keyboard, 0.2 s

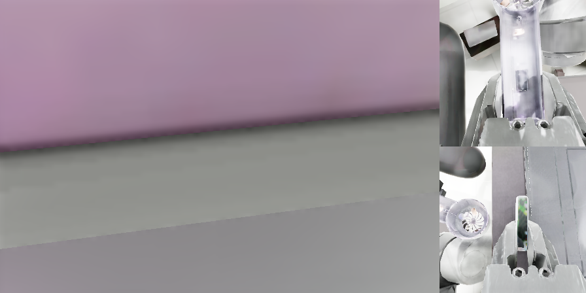R 63 356 519, 71 70 9, 16 -3 -99, 10. L 93 427 694, -12 75 -65, -98 0 18, 38. Camera 394, 0 54 84, 100 0 0

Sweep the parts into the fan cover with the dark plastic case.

R> a4 s12 e4 x10 L> d1 r8 w3 k3 x38
